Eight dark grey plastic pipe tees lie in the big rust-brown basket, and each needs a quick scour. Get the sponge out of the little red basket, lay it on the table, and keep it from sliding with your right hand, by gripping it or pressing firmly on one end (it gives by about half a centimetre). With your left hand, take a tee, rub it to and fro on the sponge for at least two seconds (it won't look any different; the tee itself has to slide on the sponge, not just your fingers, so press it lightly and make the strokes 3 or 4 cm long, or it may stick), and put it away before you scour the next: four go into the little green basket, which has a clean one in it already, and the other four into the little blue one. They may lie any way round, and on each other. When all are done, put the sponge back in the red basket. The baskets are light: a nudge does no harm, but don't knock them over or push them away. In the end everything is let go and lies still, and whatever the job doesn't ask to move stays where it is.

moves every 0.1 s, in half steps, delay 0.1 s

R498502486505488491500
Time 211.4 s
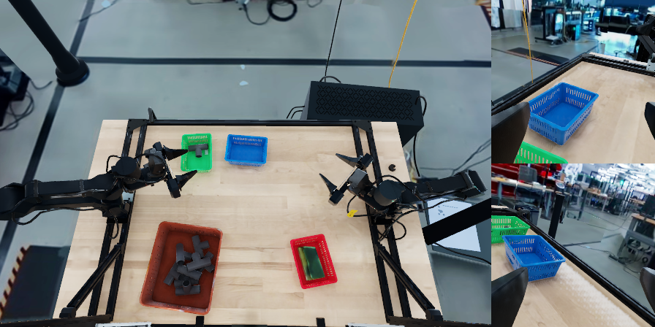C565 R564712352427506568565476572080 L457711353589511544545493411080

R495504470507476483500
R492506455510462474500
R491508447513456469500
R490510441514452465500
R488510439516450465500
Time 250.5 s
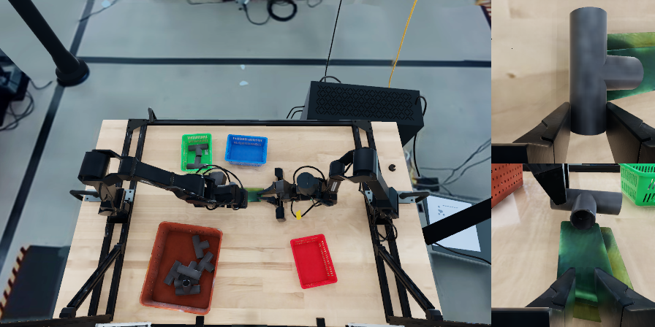C565 R509752338404529502502499600013 L485747334534591525594468488023

R504510499 L450440565512524510490
R504510501 L440438575514528512490
R504510499 L435444582516532513490
R504510499 L433450584517532515490
R504510501 L432460587516530513490
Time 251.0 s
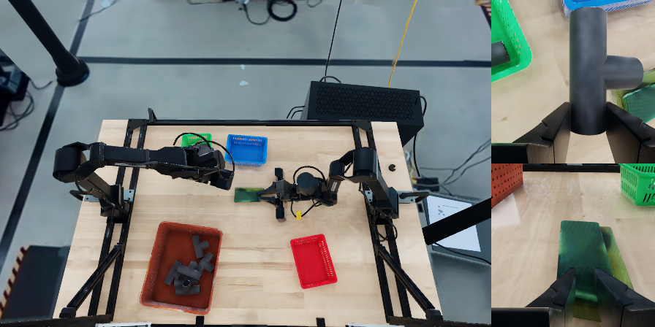C565 R509752338404529502502499600013 L472734351531591527591480464023

R504510499 L428472591516528513490
R504510499 L430486589515528514490
R504510499 L430494591515526514490
R504510499 L440512577512522510490
R504510501 L452526565510518509490
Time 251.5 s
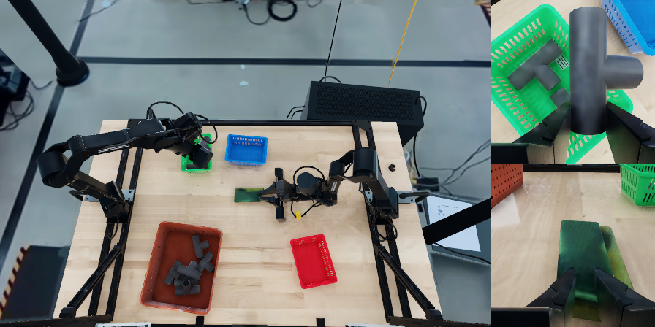C565 R509752338404529502502499600013 L455730373527591530581495441023

R504510499 L472544539507512503490
R504510499 L486556525504508501490
R504510501 L497560509
R504510499 L501552506
R502508500 L502538502
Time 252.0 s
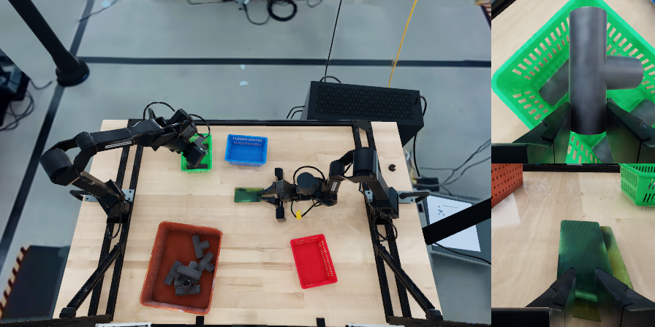C565 R509752338404529502502499600013 L449742380527591531576499435023

R502508500 L502524502
R502508500 L502510502502500500514
R502508500 L502504502500500500514
R502508500 L502500502500498500513
R502510502 L505496503
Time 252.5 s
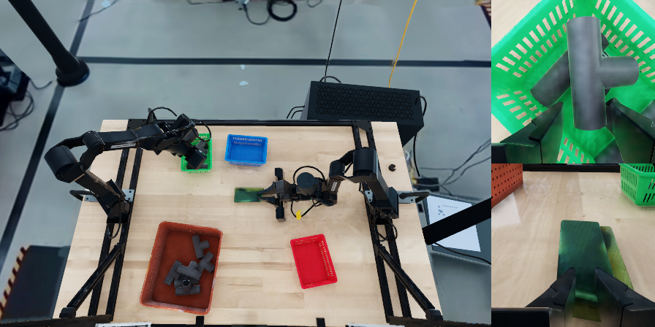C565 R509752338404529502501499600013 L449747380527591531576500435034

R504510499
R502508500 L500496502
R502508500 L502496502
R504510499 L500496502
R504510499 L500496502
R504510501 L500496502
R504510499 L502498502
R504510499 L502498502
R504510499
R504510499 L500482500
R504510499 L500464500
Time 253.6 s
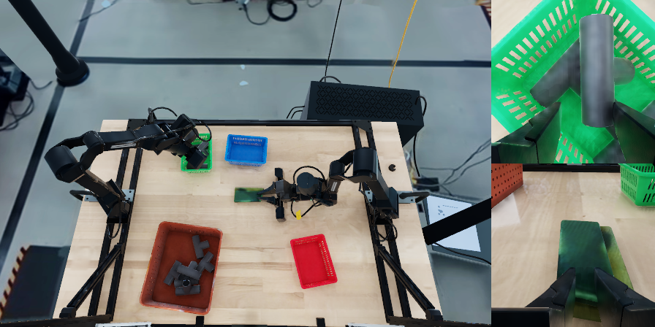C565 R509752338404529502501499600013 L449747380527591531576500435035

R502508500 L499444492496500503500
R504510499 L497436484493500505500
R502508500 L496432474489500508507
R504510501 L495430468488500510507
R504510501 L492440467486500511508
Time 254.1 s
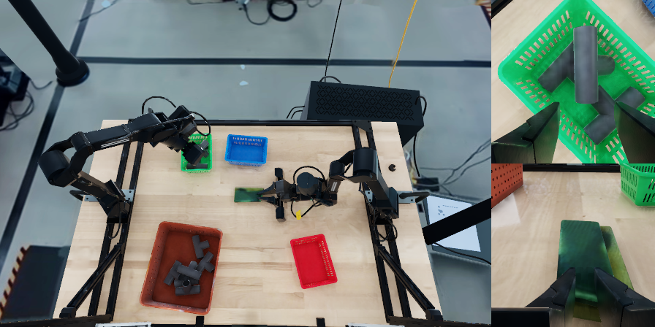C565 R509752338404529502501499600013 L448733377522594526576500435039

R504510499 L495450470488500510505
R504508499 L497472482493500507500
R504510499 L501488494
R502508500
R504510499
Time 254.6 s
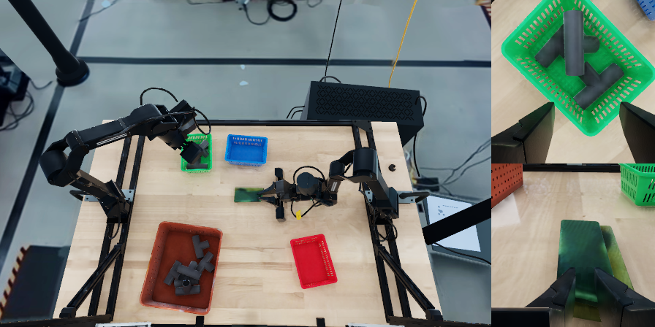C565 R509752338404529502501499600013 L448725372516597519576500435045

R504510499
R504510499
R504510499
R504510499
R504510499 L499500472503516504500
R504510499 L503502445505532505500
R504510499 L504502414506550509500
R504510499 L503502398508560513500
R504510499 L503502386509564515500
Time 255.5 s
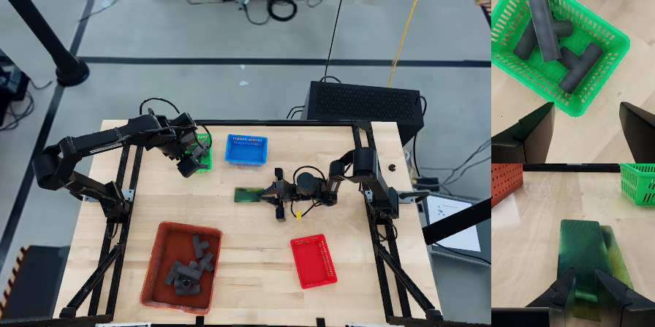C565 R509752338404529502501499600013 L448725360517597518558505419045

R504510499 L503502384511566514500
R502508500 L503500384509566515500
R502508500 L503500384509566515500
R502508500 L503502386508566513500
R502508500 L503500384510566512500
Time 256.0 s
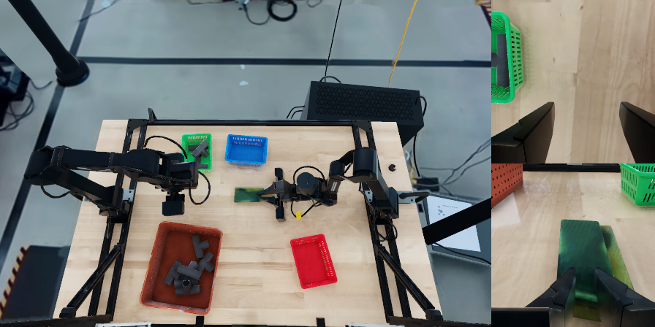C565 R509752338404529502501499600013 L449725331515598516503516401045

R504510499 L503500384510566512500
R504510499 L503500384511566514500
R504510499 L503500386509566515500
R504510499 L503498384509568515500
R504510499 L503498386510568512500
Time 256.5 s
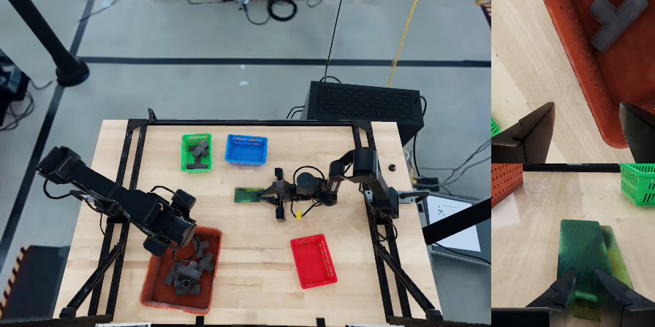C565 R509752338404529502501499600013 L449725302513598516446521418045

R504508499 L503498384510568512500
R504510499 L503500384510566512500
R504510499 L503500386508566513500
R502508500 L501498388508566513500
R504510499 L502498392510564512500
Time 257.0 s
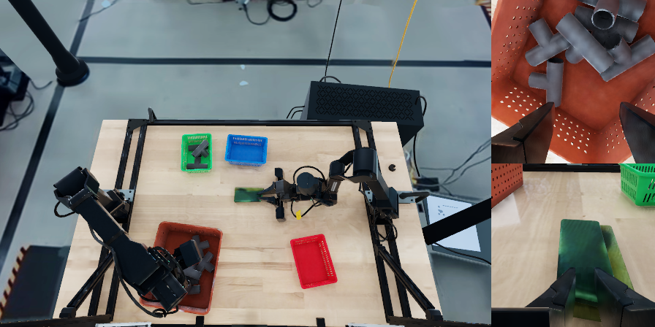C565 R509752338404529502501499600013 L450725273511598517408517464045

R504510499 L501498409508554511500
R502508500 L501498423506546509500
R504510499 L501500459503524504500
R502508500 L500500486502508500500
R502508502
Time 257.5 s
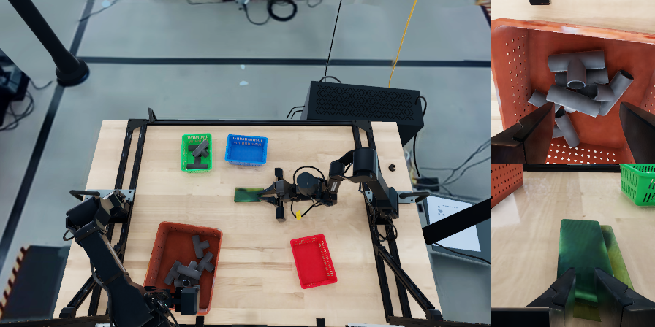C565 R509752338404529502501499600013 L450725255510598518401510501045

R504508499
R504510499
R504510499
R504510501
R502508500
R502508500
R502508500 L505522505502500502500
R502510502 L512542512507500505500
R504508499 L515562518511500506500
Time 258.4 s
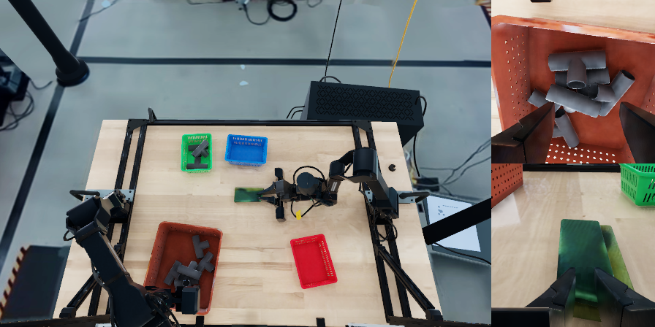C565 R509752338404529502501499600013 L450727256510598519400510500045

R502508500 L516568520511500504500
R502508500 L514568520509500503500
R504510499 L511564518507500503500
R504510499 L507552515
R504510501 L504544513
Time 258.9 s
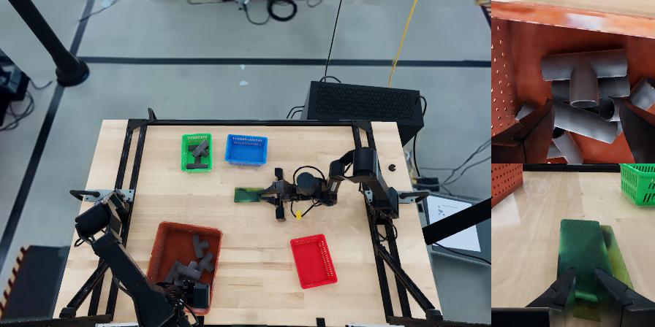C565 R509752338404529502501499600013 L453743261506596526400507500045

R502508500 L504534510
R504510499 L503528508
R504510499 L501516504500500500460
R504510499 L501506504500500500460
R504510501 L500502502500500500467
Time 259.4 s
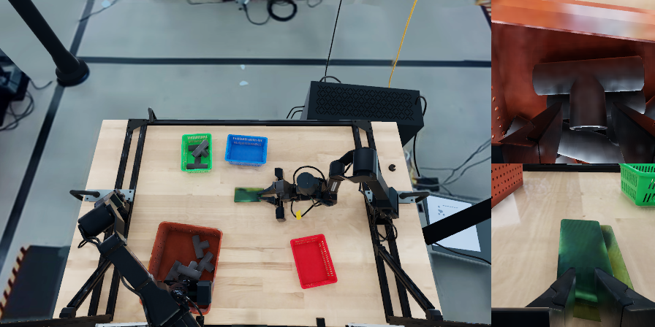C565 R509752338404529502501499600013 L454750263506596526400506500028

R504510499 L500500500500500500478
R504510499 L500500500500500500478
R502508500 L500500502500500500478
R504510499
R504508499
R504510499
R504510499
R504510501 L501480504498498498490
R504512501 L501460508
R504512499 L510432523495490495490
R504512499 L514414532490484491490
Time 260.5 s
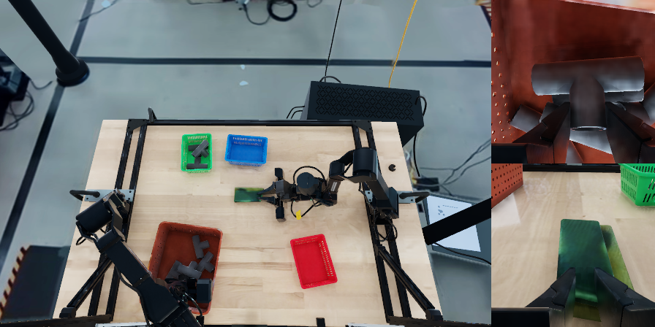C565 R509752338404529502501499600013 L455745264507597525400508499023

R504512499 L522402547485476486490
R502510500 L528402556483470485490
R502510500 L534424571479462481490
R504512499 L538446579474458478490
R504512499 L544474592471452474490
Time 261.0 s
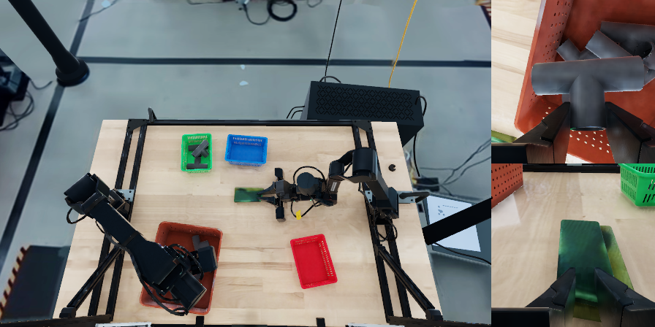C565 R509752338404529502501499600013 L462723278515598514406519472023

R504510499 L551488597469450473490
R504510499 L552498601469448471490
R504512501 L552498603469448471490
R504510499 L552498605469446471490
R504510499 L552496605469448471490
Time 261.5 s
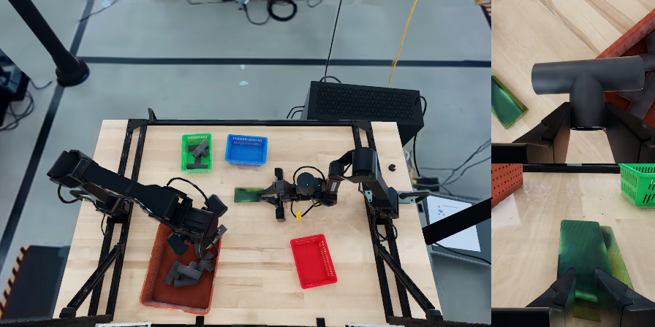C565 R509752338404529502501499600013 L475721302536593500434526429023

R504510501 L549504599471452472490
R504512499 L546508594471454474490
R504510499 L540528578479464481490
R504510501 L536542569484474487490
R504510499 L530560556490486491490
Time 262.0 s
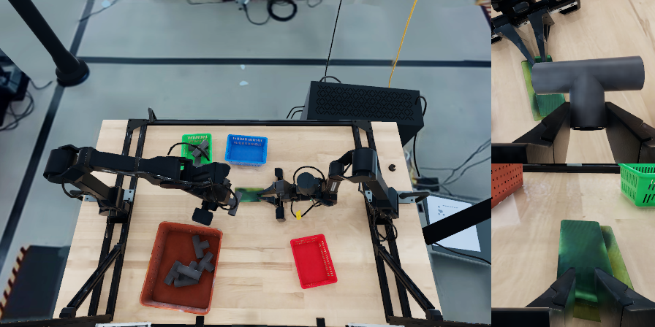C565 R509752338404529502501499600013 L486724325555583498471517406023

R504512499 L527570552493490495490
R504510501 L524574545495492497490
R504512499 L523574543495492497490
R504510499 L520564533497494496490
R504512501 L514556524497496496490
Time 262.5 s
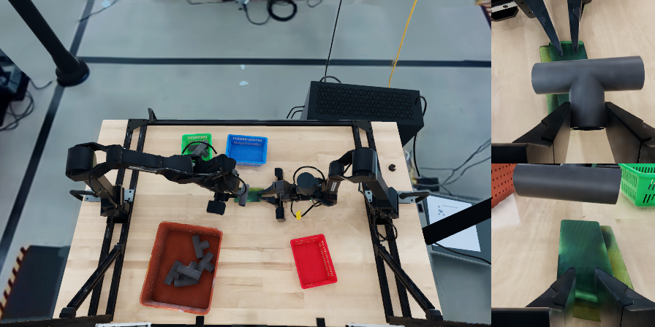C565 R509752338404529502501499600013 L492741337559581499481512403023

R504510499 L508542513
R504510499 L503532504
R504510501 L500516502
R504510499 L500506500
R504512499
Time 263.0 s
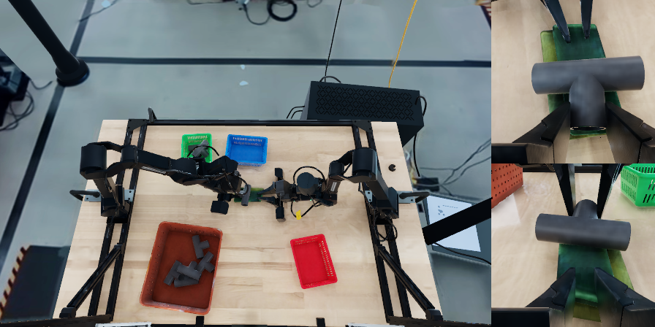C565 R509752338404529502501499600013 L494749339560580499482512402023

R504510499
R504510499
R504510499
R504512499
R504510499
R504510499
R502510502
R504512499
R504510499
R504510499 L486506500
R504512499 L476512500
R504510499 L471514499
R504510499 L476508500
R504510499 L494506501
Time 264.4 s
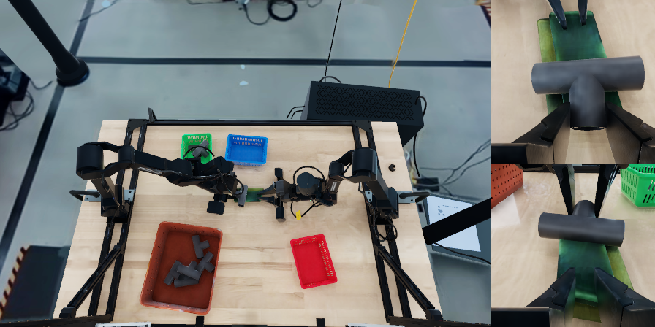C565 R509752338404529502501499600013 L490751339561579499482512402023

R504510499 L510504498
R504510499 L524502500
R504510499 L528502499
R504510499 L530500499
R504510499 L530502499
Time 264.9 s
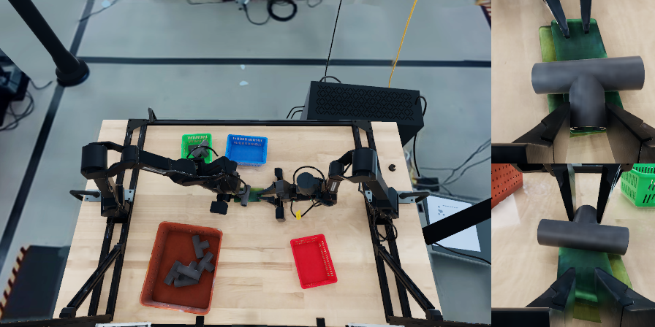C565 R509752338404529502501499600013 L494751339561579499482512402023

R504510499 L526502500
R504510499 L522500500
R504510499 L504500499
R504510499 L487502498
R504510501 L473504498
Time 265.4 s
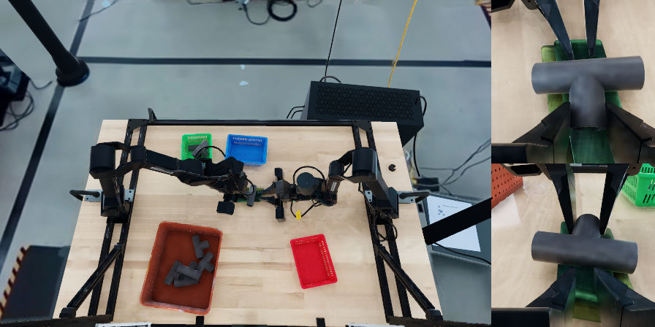C565 R509752338404529502501499600013 L498751339561579499482512402023

R504512499 L467504499
R504512499 L465506500
R504512499 L466504502
R504512499 L470504501
R504510501 L475504498
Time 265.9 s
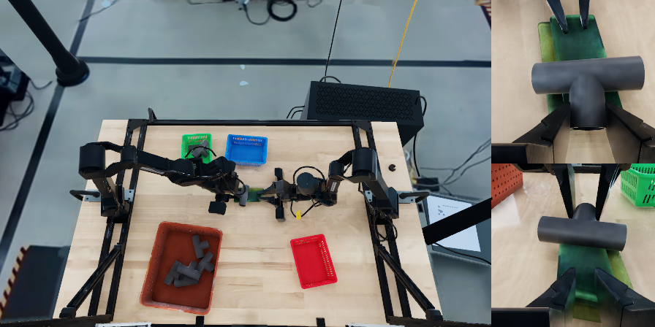C565 R509752338404528502501499600013 L491751339561579499482512402023

R504510499 L494504499
R504510499 L510502498
R504512499 L522500500
R504512499 L528502499
R504510499 L532500499
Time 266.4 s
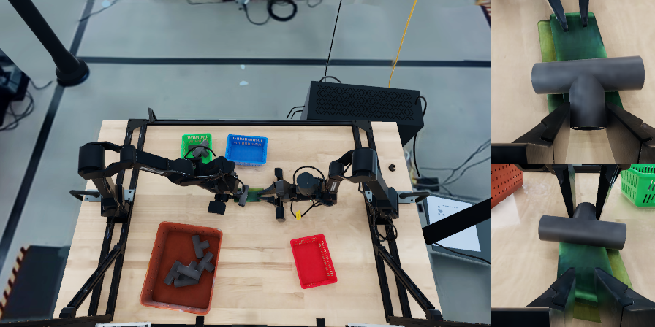C565 R509752338404529502501499600013 L492751339561579499482512402023

R504512499 L533500501
R504510499 L527500502
R504510501 L522500500
R504510499 L504502499
R504510499 L488502500
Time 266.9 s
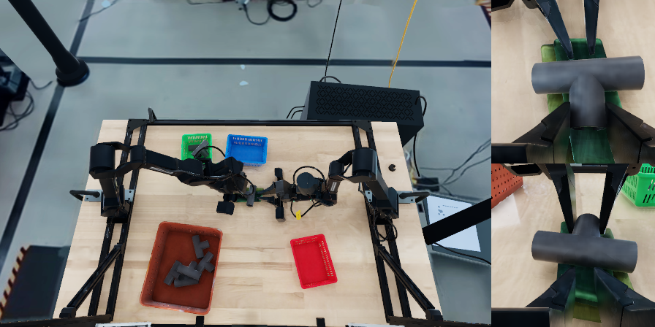C565 R509752338404529502501499600013 L499751339561579499482512402023

R504510499 L473502498
R504510499 L469504499
R504510499 L478504500
R504512501 L484504501
R504510499 L482504501
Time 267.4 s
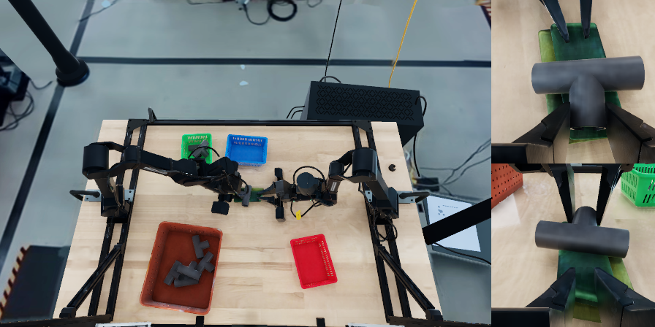C565 R509752338404529502501499600013 L494751339561579499482512402023

R504510499 L480504499
R504510499 L484504499
R504512499 L490504500
R504512501 L490504500
R504510499 L488504500
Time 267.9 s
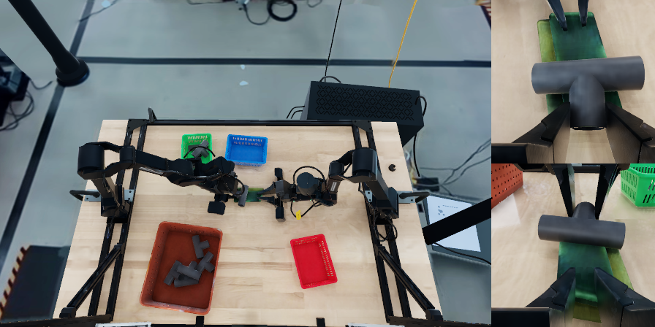C565 R509752338404529502501499600013 L491751339561579499482512402023

R504512499 L486504498
R504510499 L488504500
R506512499 L492504499
R504510499 L494504499
R504512499 L498504500
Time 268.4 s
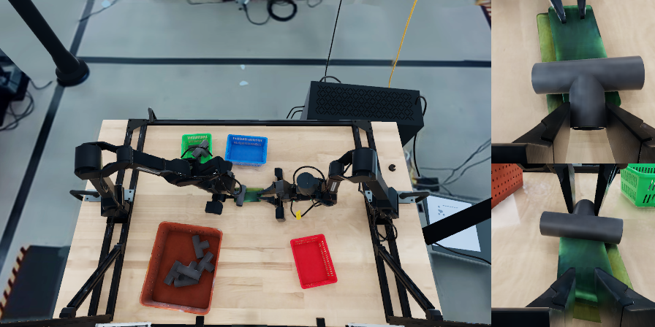C565 R509752338404529502501499600013 L489751339561579499482512402023

R504510499 L498504500
R504512499 L500500500
R504510499 L500500500
R504512501
R504510499
R504510499
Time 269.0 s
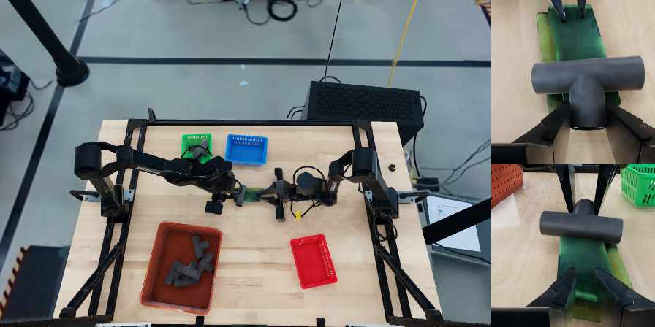C565 R509752338404529502501499600013 L489751339561579498482512402023

R504510501
R504510499
R504510499
R504512501
R504510499
R504510499
R504510501
R504512499
R504510499
R504510499
R504510499 L496486503500504500490
R504510499 L493470505502508500490
R504510499 L480458516503520504490
R504512499 L473448523505532505490
R504512499 L461448535506548509490
R504510499 L454450542508558511490
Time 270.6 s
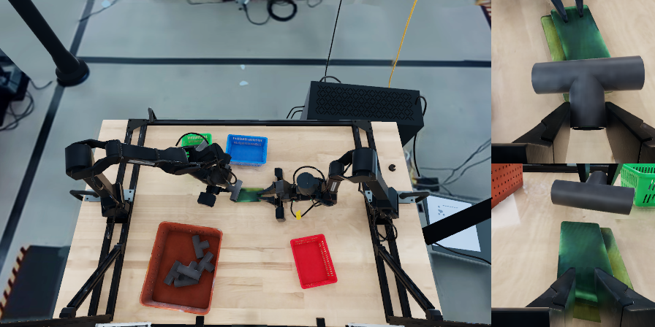C565 R509752338404529502501499600013 L484743343556582490466512407023

R504510499 L449452547508562511490
R504510499 L448452549508562511490
R504512501 L444462552506562511490
R504510499 L442470554506562511490
R504512499 L437482557506562513490
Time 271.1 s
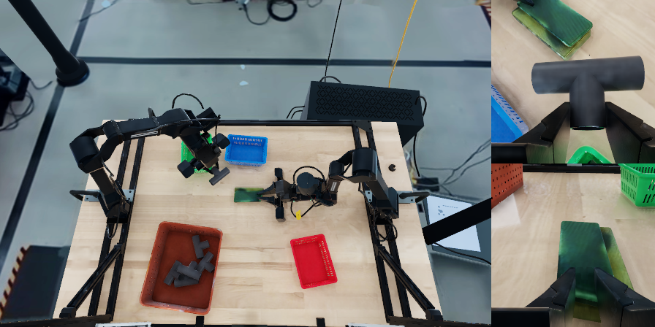C565 R509752338404529502501499600013 L471733355536587468422509438023

R504510499 L433488562508562513490
R504512499 L435502560508558511490
R504510501 L441510559506554511490
R504512499 L458524542504540510490
R504510499 L471534531503528506490
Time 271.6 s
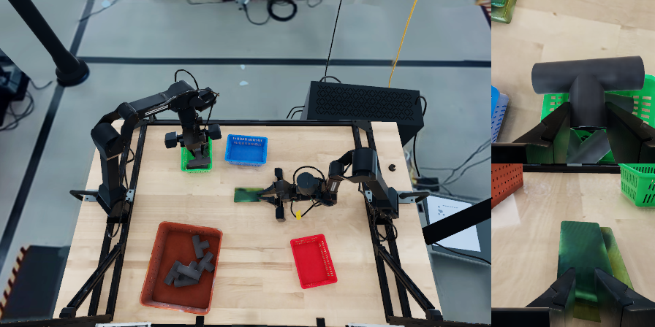C565 R509752338404529502501499600013 L455733370509591460402503483023

R504512499 L487544516502512502490
R504510501 L495546507502506500490
R504510501 L500534500
R504510499 L502522500
R504510499 L502512500500500500514
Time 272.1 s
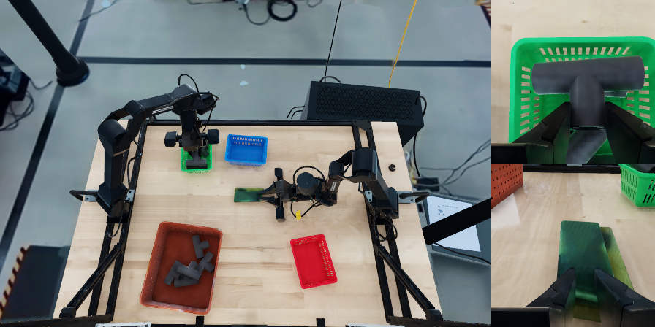C565 R509752338404529502501499600013 L452742373504592460400501492023

R504510499 L502504502500500500514
R504512499 L502500502500500500512
R504510499
R504510499
R504510499
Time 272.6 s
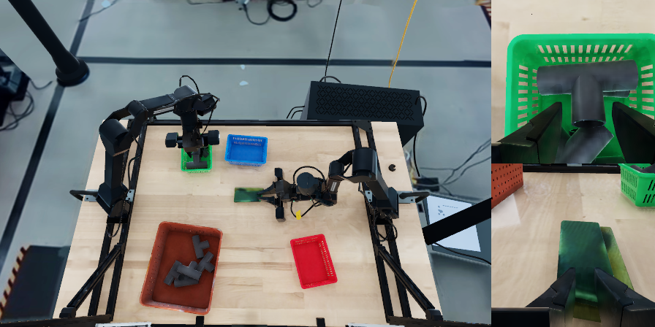C565 R509752338404529502501499600013 L453744373504591460400501492035

R504512499
R504510499
R504510499
R504510499
R504512499 L500482498
R504510499 L498466500502498500500
R504512499 L495454505504488499500
R504510499 L491454510504478501500
R504510499 L487458516507464503505
R504510499 L485464521509454505505
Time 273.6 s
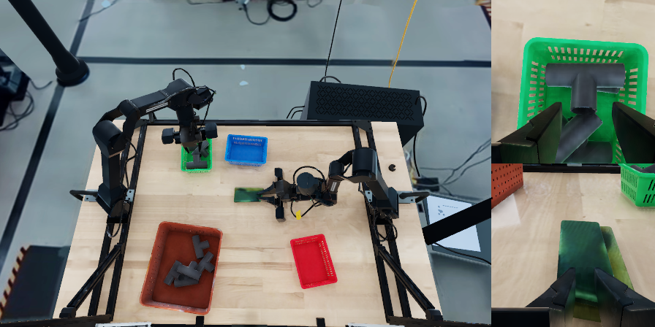C565 R509752338404529502501499600013 L452735374508593463402501481035

R504512499 L480470526509446505506
R504510499 L478474528511442504500
R504512499 L480476526511442504505
R504510501 L480478526511446504500
R504510499 L484482523507454505500
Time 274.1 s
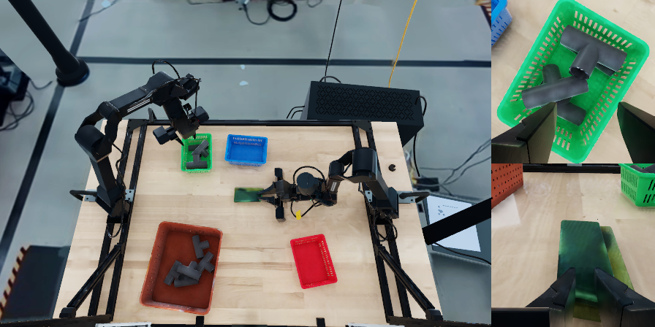C565 R509752338404529502501499600013 L447728380518596478421501439043

R504510499 L485484519507462503500
R504510499 L493490509504480501500
R504510499 L498498502502492500500
R504510499
R504510501
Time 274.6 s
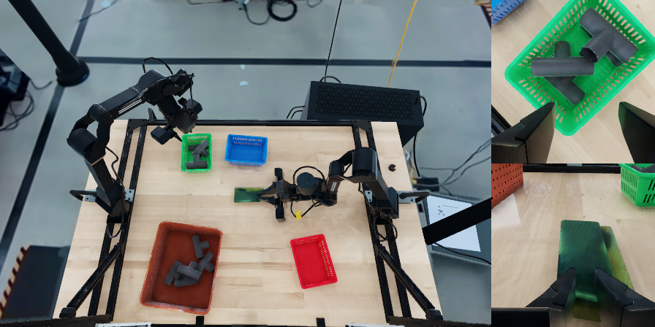C565 R509752338404529502501499600013 L445725383520597486436502424044

R504510499
R504512499
R504512499
R504510499
R504510499 L501498469498498502500
R504510499 L502500439494494503500
R504510499 L506500406492490503500
R504510501 L508500389492488503500
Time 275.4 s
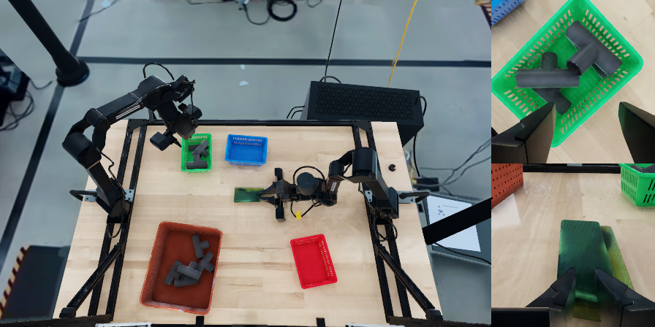C565 R509752338404529502501499600013 L446725375518597485438500422044

R504510499 L507498377492488503500
R504510499 L507498375492486503500
R504510499 L507498373493486505500
R504510499 L509496373492486503500
R504510499 L509496373492486503500
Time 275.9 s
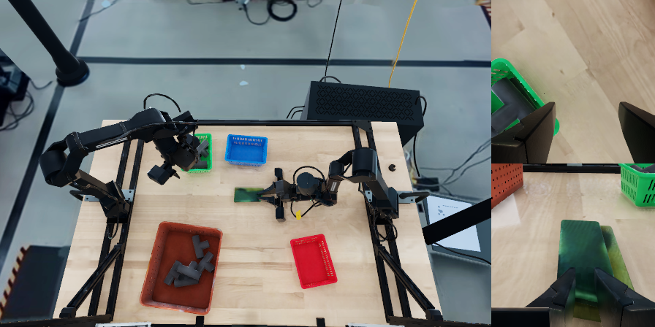C565 R509752338404529502501499600013 L447724345516597482447493416044

R504510499 L506496371490486504500
R504512499 L506496371491486506500
R504512501 L506494371491486506500
R504510499 L506494371491488506500
R504510499 L506494371491488506500
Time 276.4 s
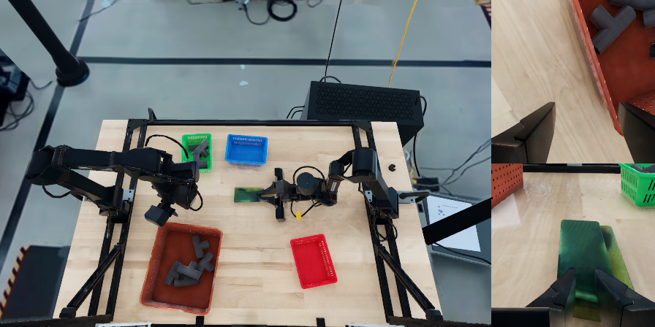C565 R509752338404529502501499600013 L449723313514596478457486411044

R504510499 L507494377493486505500
R504510499 L508494381493486505500
R504512499 L507496397493490505500
R504510499 L506496414494492503500
R504510499 L504496455
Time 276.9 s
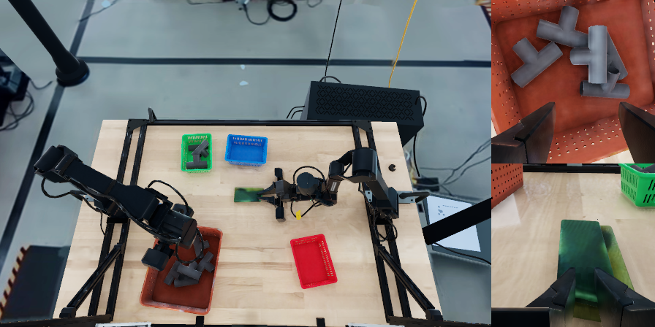C565 R509752338404529502501499600013 L450722285512596474467479408044

R504510499 L502498486
R504510499
R504510499
R504512499
R504510499
R504510499
R504510499
R504510499 L495524497496500503500
R504512499 L493548493493502507500
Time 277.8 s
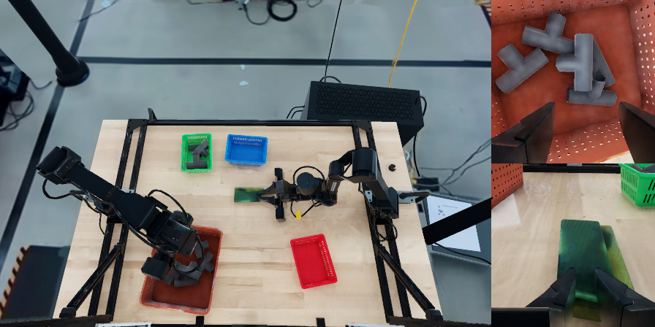C565 R509752338404529502501499600013 L451722281512596474469479407044

R504510499 L488572488491502510500
R504510499 L487580486491502510500
R504512499 L491578485493502507500
R504510499 L493570483493502505500
R504510499 L499558484
